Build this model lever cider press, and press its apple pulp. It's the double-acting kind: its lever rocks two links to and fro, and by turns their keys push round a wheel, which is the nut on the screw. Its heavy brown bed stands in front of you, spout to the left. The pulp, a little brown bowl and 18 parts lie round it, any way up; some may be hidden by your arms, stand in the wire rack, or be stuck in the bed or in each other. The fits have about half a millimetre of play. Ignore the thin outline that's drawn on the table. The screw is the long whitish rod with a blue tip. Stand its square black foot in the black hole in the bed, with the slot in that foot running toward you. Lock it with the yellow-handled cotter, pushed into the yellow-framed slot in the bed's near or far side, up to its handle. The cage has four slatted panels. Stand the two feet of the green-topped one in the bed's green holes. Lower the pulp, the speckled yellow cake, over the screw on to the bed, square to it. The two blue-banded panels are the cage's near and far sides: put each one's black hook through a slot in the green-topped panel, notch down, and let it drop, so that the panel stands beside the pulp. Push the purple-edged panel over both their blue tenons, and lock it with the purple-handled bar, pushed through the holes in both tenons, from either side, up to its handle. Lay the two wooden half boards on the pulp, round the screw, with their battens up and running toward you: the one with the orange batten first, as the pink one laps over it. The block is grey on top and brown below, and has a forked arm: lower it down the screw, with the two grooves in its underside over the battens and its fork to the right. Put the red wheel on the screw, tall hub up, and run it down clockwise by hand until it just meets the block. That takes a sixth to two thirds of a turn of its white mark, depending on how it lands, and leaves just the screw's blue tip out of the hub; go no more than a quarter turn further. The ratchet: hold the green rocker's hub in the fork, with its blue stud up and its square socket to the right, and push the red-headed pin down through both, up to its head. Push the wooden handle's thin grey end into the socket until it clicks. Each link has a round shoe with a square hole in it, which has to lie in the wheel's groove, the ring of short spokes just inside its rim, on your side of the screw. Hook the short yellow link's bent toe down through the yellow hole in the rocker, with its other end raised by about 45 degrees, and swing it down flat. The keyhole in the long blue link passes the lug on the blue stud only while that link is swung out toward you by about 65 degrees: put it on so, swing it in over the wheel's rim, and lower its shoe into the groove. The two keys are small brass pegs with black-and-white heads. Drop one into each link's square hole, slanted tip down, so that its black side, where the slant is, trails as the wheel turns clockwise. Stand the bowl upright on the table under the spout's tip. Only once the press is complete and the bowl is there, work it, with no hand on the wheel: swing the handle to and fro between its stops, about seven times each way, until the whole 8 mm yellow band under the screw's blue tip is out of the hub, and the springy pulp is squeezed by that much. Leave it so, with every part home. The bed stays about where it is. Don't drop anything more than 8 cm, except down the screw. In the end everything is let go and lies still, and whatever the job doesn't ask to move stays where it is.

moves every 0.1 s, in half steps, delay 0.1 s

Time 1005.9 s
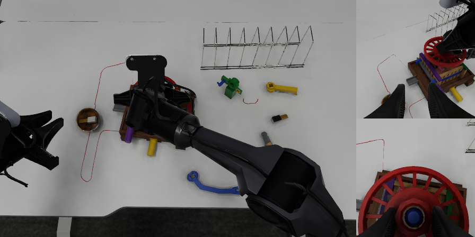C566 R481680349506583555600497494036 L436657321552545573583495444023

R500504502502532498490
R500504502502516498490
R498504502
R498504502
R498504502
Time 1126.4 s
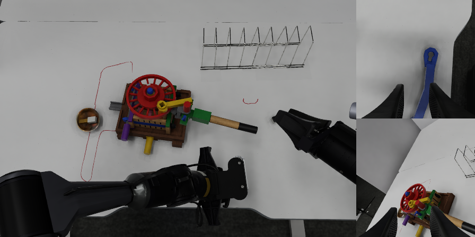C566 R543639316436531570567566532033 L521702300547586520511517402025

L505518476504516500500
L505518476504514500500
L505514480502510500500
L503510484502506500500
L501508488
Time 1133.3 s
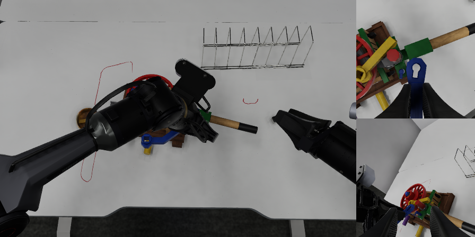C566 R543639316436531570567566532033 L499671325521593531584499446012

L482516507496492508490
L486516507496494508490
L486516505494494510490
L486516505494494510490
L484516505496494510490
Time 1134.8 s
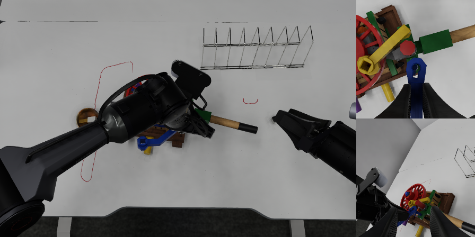C566 R543639316436531570567566532033 L495676326513595528587503452012

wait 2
L500506500
L500512500
L500516502498502500490
L500516502
L500514500
L502510498
L504508498
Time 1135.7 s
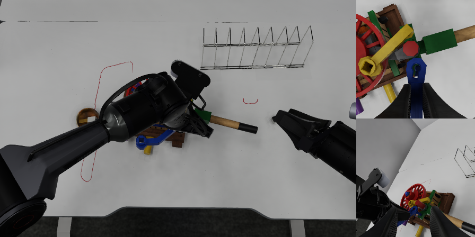C566 R543639316436531570567566532033 L495677326512595528587504451012

L504506498
L504506498
L502506498
L502504498
hold
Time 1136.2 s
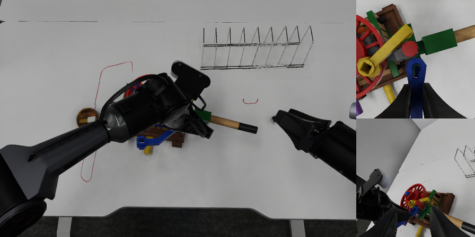C566 R543639316436531570567566532033 L495678326512595528587503451012

hold
hold
hold
L502500498
L502500496
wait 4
L502502500
L502504498
L502504498
L502506498
L502504498
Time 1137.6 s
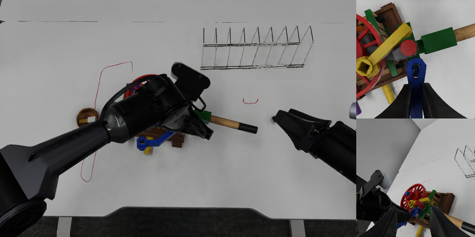C566 R543639316436531570567566532033 L495678326512595527587503451012

hold
hold
L500500496
hold
hold
L502500498506500496490
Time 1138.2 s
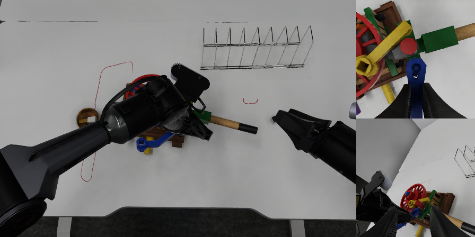C566 R543639316436531570567566532033 L495679326512595527587503451012

L502502498510500490490
L502502498513500485490
L502500500515500483490
L504496500513496487490
L504496500512490489490
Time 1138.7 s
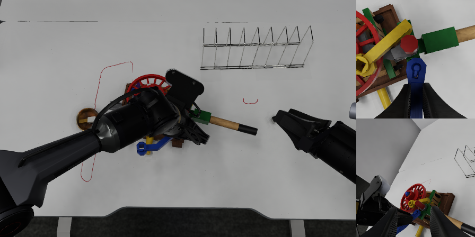C566 R543639316436531570567566532033 L495682326519593533588499452012

L506494498510486492490
L506492498510484492490
L502492500508498494490
L498492502506510496490
L496492504504520500490
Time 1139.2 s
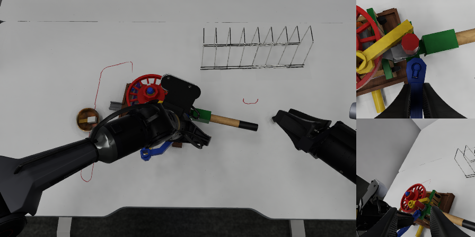C566 R543639316436531570567566532033 L496683325521590539591497458012

L496490506504522500490
L496492504502524500490
L496492504502524498490
L500492502502512498490
L504494500502498498490
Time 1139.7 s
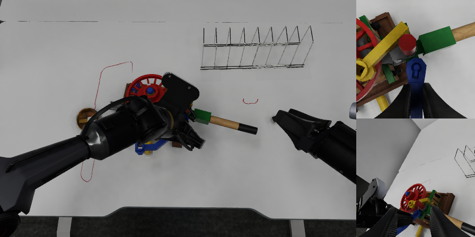C566 R543639316436531570567566532033 L494682326526590536584498445012

L506494498502488498490
L506494498502484498490
L502500500502492500490
L498506502500500502490
L496508502
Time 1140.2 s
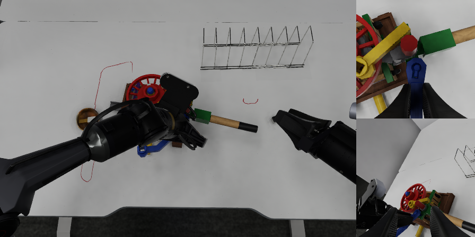C566 R543639316436531570567566532033 L495682326525589538587496451012

L496508504500516506490
L494506506498526506490
L494504506498536508490
L494502508496538508490
L496500508498540508490
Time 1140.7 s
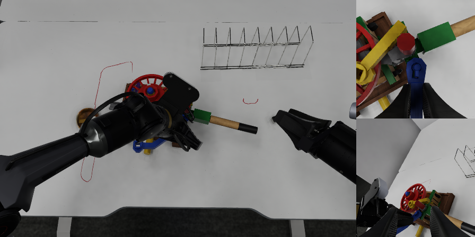C566 R543639316436531570567566532033 L494683327527591533579499439012

L496498506496540506490
L494496508498544504490
L494496508500546504490
L496496508500548502490
L496496508500550502490
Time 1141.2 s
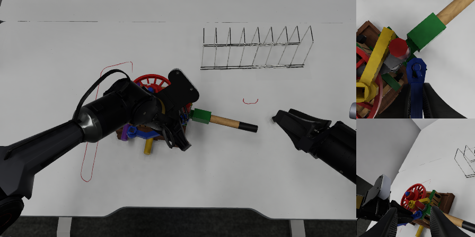C566 R543639316436531570567566532033 L493684329533592522558499418012

L496496508500550502490
L496496508502550502490
L498496508502550500490
L498496508500550500490
L500496508500550500490
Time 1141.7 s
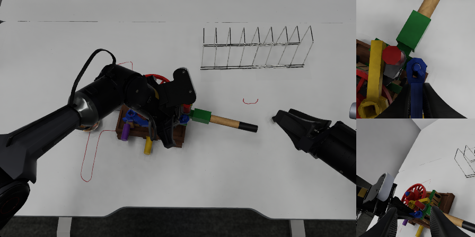C566 R543639316436531570567566532033 L492684332538592510527500404012

L500496508500550500490
L500498504500534498490
L500498502498518494490
L500498500496508494490
L500496498498504496490
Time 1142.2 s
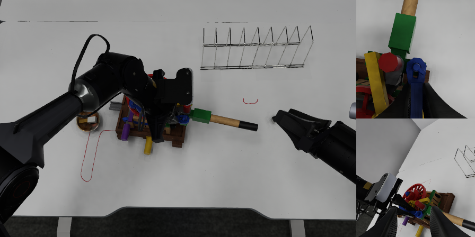C566 R543639316436531570567566532033 L492685334540592501503500400012

L500496498
L500496498
L500498498498502496490
L500500498496500494490
L500504498496500494490
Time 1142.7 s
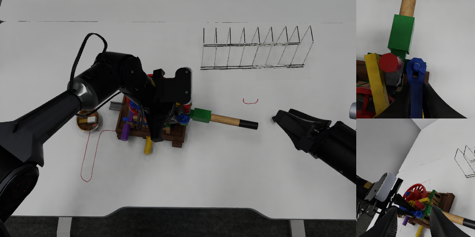C566 R543639316436531570567566532033 L493684334542591500502499400012

L498508498496500494490
L498508498
L498506500
L500506500
L500506500
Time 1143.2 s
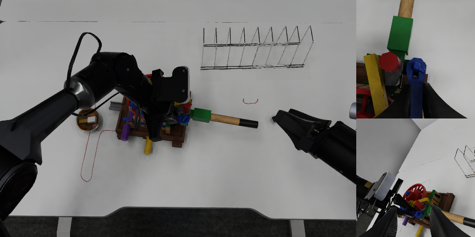C566 R543639316436531570567566532033 L493685334545589498502497400012

L500506500
hold
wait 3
L500502500500500500515
L500502500500500500515
L500500500500500500511
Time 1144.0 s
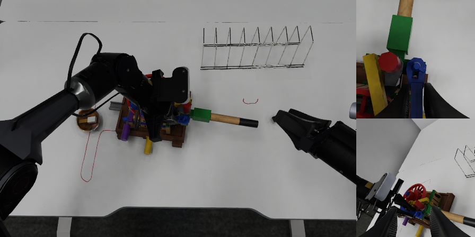C566 R543639316436531570567566532033 L493686334545589498502497400025

hold
L500496500
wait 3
L490478500
L480458501
L470442501
L464434504504500502500
L445444515510496506500
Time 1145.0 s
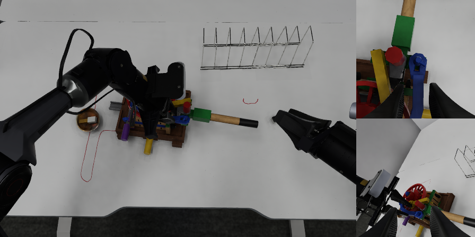C566 R543639316436531570567566532033 L490679335546589499502498400025

L429456525517494511500
L427466527517492513500
L421490526515492517500
L417508524511492520500
L415516526511492522500
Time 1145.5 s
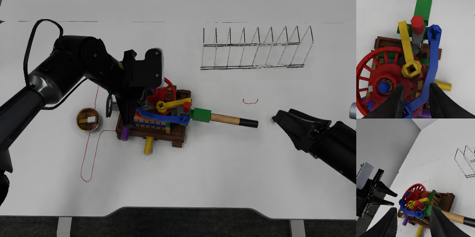C566 R543639316436531570567566532033 L475673340539592510507508401025

L415524526509492522500
L417528524509492524500
L419532522507494524500
L421538518503496524500
L421544514501496522500
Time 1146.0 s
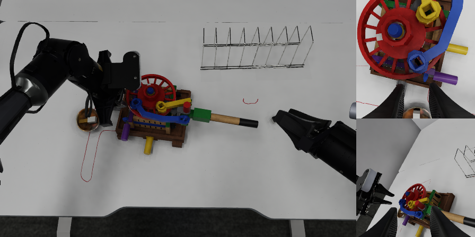C566 R543639316436531570567566532033 L460678344526596515510513401025

L424548511499496522500
L426556507495498522500
L430560505493498522500
L434558503491500522500
L452542502495500516500
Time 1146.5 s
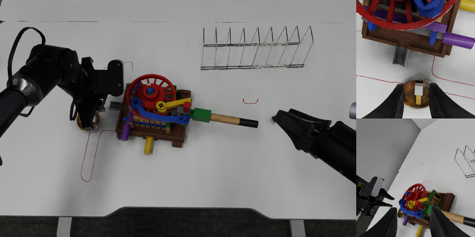C566 R543639316436531570567566532033 L445687345512598513511511401025

L462538502495500512500
L468536501494502510500
L470536501492502510500
L472532501492502510500
L476526501494502508500
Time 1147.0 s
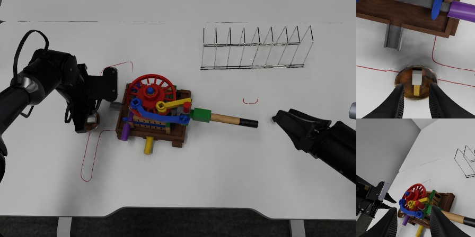C566 R543639316436531570567566532033 L439694345505600508511508401025

L480522501496502508500
L482520501496502506500
L482520501496500506500
L482520499496500506500
L482518499496500506500
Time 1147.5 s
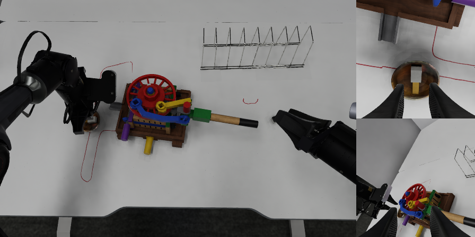C566 R543639316436531570567566532033 L436698345503600506510505401025

L486512499496502506500
L488508499
L492506500
L492504500
L492504500
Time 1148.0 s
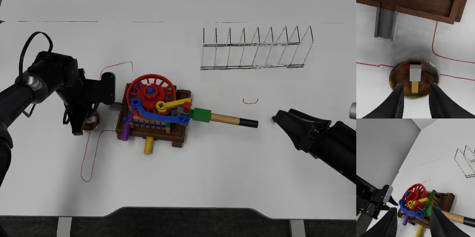C566 R543639316436531570567566532033 L435700345501600505510504401025

L492502500
L494502500
hold
hold
hold
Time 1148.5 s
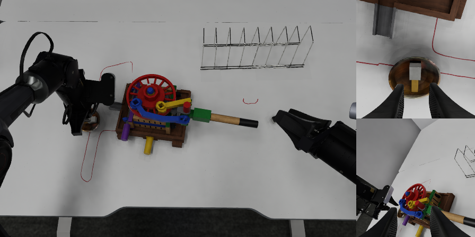C566 R543639316436531570567566532033 L434700345500600504509504401025

hold
L500516504502500500496
L500532504
L498540504
L498532500
L498524498
